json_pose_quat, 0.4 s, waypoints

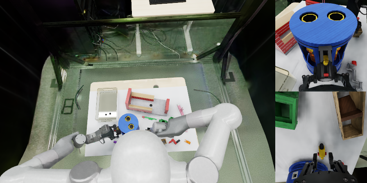R 251 -52 47, 1 26 -96, -100 7 0, 26. L 282 147 111, 30 -81 -50, -94 -34 0, 34. Camera 30 4 1229, 43 -1 -90, -6 -100 -2
{"right": {"position": [0.251, -0.052, 0.047], "rotation": [0.096, -0.677, 0.724, 0.092], "gripper": 0.026}, "left": {"position": [0.282, 0.147, 0.111], "rotation": [0.286, 0.710, -0.496, 0.411], "gripper": 0.034}}

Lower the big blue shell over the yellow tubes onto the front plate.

{"right": {"rotation": [0.097, -0.677, 0.724, 0.092], "gripper": 0.027}, "left": {"position": [0.281, 0.147, 0.099], "rotation": [0.286, 0.710, -0.496, 0.410], "gripper": 0.000}}
